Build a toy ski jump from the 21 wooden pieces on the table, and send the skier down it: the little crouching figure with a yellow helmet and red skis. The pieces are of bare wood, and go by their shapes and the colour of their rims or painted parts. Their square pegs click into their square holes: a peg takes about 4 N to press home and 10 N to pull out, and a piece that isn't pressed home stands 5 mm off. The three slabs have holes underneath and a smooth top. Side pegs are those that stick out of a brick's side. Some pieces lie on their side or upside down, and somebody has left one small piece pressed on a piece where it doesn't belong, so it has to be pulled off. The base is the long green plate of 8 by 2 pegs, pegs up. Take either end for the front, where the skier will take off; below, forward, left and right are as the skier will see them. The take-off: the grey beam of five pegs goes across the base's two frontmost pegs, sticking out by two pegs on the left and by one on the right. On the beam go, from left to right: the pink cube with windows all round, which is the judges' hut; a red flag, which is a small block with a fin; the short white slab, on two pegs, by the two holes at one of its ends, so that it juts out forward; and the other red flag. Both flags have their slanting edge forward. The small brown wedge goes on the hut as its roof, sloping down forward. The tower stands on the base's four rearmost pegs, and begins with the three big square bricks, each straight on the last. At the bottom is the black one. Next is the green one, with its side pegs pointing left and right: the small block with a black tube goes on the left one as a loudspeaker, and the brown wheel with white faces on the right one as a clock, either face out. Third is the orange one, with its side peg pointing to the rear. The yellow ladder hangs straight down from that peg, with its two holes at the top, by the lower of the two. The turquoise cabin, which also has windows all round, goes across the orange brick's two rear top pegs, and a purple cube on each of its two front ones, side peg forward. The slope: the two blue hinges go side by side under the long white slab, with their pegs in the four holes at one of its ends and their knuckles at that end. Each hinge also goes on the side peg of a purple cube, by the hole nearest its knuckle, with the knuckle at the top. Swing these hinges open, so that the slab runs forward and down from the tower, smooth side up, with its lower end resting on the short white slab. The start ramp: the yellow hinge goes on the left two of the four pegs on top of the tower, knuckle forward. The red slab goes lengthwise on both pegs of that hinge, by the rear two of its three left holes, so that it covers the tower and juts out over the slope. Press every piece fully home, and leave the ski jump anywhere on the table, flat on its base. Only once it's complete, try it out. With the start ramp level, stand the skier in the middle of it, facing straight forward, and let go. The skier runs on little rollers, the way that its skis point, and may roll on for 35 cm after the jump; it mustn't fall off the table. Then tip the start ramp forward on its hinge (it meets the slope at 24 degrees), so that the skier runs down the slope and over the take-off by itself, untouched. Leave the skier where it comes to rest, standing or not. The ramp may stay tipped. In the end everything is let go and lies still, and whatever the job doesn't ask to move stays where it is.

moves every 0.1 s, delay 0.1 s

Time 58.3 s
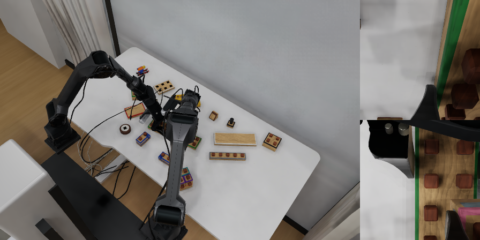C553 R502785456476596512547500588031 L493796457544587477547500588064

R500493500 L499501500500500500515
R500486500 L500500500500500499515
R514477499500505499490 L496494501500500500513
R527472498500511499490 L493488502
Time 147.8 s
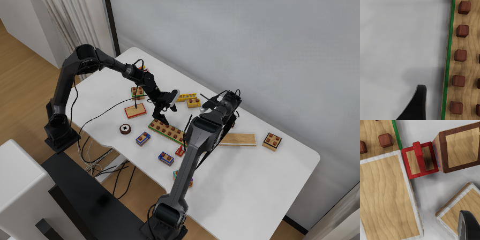C553 R547776447484597519576500565011 L496773461547586482461502408077

R574494501513546498500 L486433532503478500500
R573496496513546499500 L484432535505476498500
R572497493513545499500 L482432537506474497500
R573496489514545499500 L481435536506474495500
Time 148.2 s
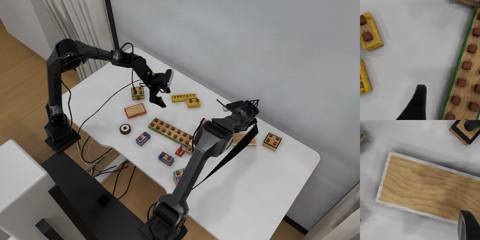C553 R569778444498595531598496520011 L491752470549587496483505402077

R574495486515545498500 L481438535506475494500
R571496484515542498500 L483448530505479494500
R568497484515539498500 L485455525505482494500
R559501490513532497500 L489466519504486495500
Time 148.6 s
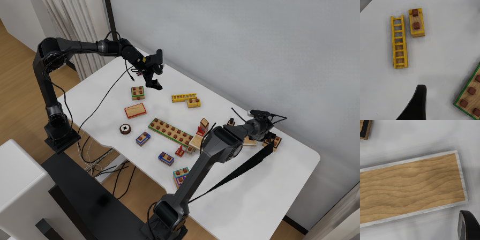C553 R590782436513592537596498472011 L485735479552584514508511401077

R551503495512526497500 L492474515503490496500
R537502505510516496500 L496482510502494497500
R528498512508509495500 L498487507502496498500
R520491514506504494500 L500489506502498498500
